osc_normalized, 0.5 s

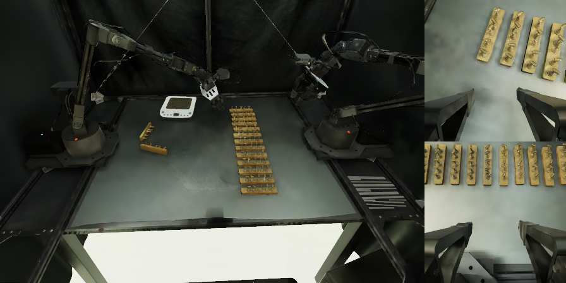R 95 -322 161, 1 57 -82, 100 -1 1, 54. L 240 -40 55, 16 -54 -82, -96 -28 0, 51. Camera -696 24 588, 79 -3 -62, -4 -100 -1

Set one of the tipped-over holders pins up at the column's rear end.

[0.000, 0.000, 0.000, 0.000, 0.000, 0.000, -1.00, -0.170, 0.342, -0.002, -0.028, -0.016, 0.325, -0.95]
